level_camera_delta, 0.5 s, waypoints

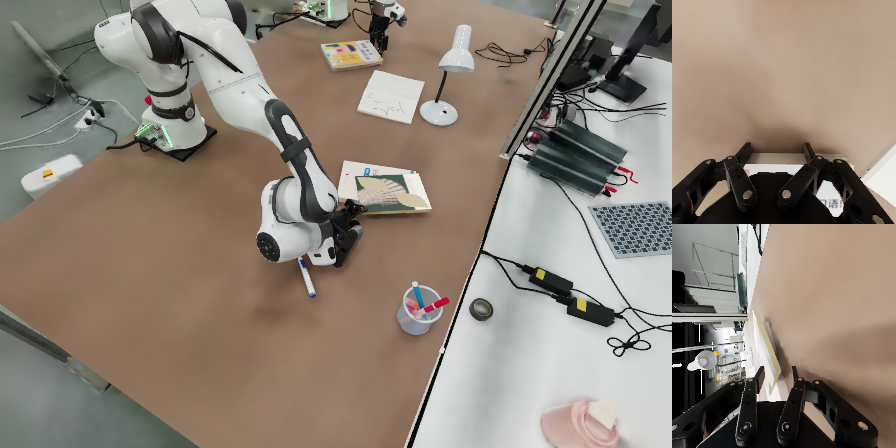R 114 823 635, 63 47 61, -34 88 -33, 48. L 227 859 1597, -1 100 2, 32 3 -95, 88. Camera 862, 5 80 59, 100 -6 0

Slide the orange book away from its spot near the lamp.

R500500500500500500501 L483497492498493499501
